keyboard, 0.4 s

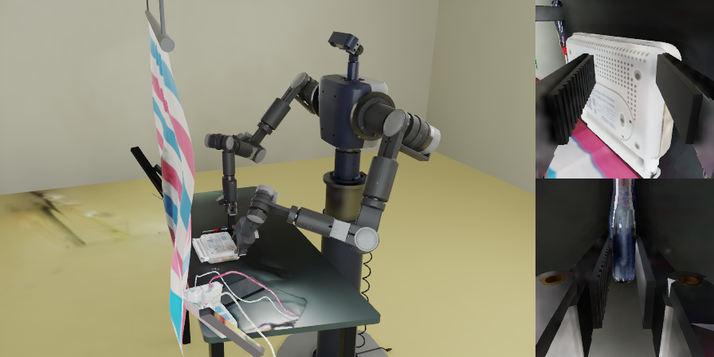R -145 858 1810, 1 100 -6, -33 6 94, 15. L -110 819 1569, -23 65 72, 20 76 -62, 42. Camera 878, 0 34 94, 100 0 0

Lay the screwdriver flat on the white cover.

R> r9 w1 x9 L> d1 r13 s7 z2
